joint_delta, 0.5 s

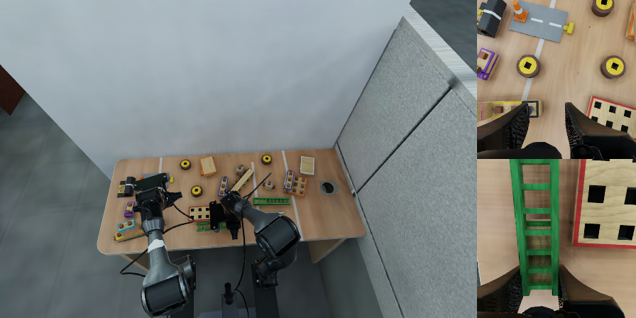R joints 34 86 -38 -1 48 -58, 177 -33 29, -1 0 -100, 100 6 -1, 31. L joints 15 61 -48 1 59 -1, 221 229 166, 37 12 -92, 32 -95 0, 37. Camera -173 -37 1026, 56 -3 -83, -4 -100 0

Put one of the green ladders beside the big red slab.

R499521516497468511469 L500500500500500500501
